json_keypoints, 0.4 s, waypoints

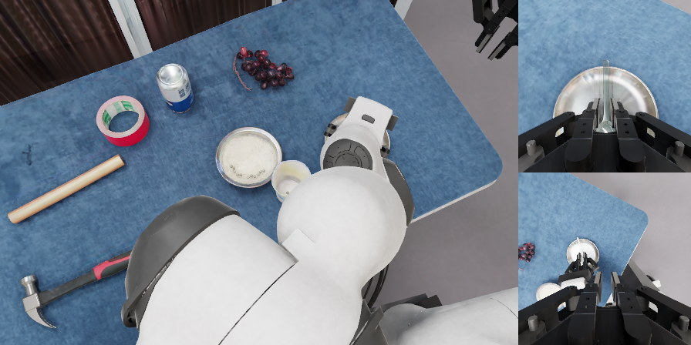R 336 -419 381, 0 0 -100, -88 -47 0, 13. L 400 -334 31, 38 -43 -82, -75 -66 0, 15. Camera 112 5 859, 33 -13 -93, -37 -93 0
{"right": {"points": [337.0, -419.2, 501.3, 351.1, -411.4, 381.2, 321.9, -426.9, 381.3]}, "left": {"points": [354.1, -281.9, 129.3, 386.6, -345.5, 31.3, 412.7, -322.6, 31.2]}}

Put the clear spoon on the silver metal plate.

{"right": {"points": [337.1, -419.0, 501.3, 351.2, -411.3, 381.2, 321.9, -426.8, 381.4]}, "left": {"points": [335.2, -261.0, 188.2, 367.4, -324.9, 90.3, 393.8, -301.8, 90.1]}}
